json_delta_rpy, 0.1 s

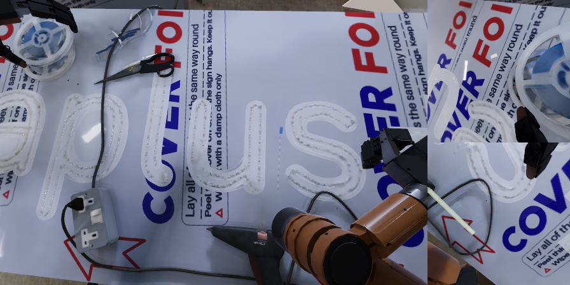R 329 -551 75, -1 -1 -100, -1 100 -1, 150, tips -94 -46 167, -184 -207 115, -161 -231 111, -37 -91 43, -19 -109 35. L 619 394 62, -17 17 -97, 93 -30 -22, 124, tips -85 31 171, -163 189 128, -138 210 127, -37 91 42, -19 109 35. Camera 227 -194 558, 24 9 -97, 8 -99 -7

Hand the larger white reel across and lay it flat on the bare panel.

{"left": {"position": {"x": 0.1, "y": -0.1, "z": -1.1}, "grip": 0.80}}
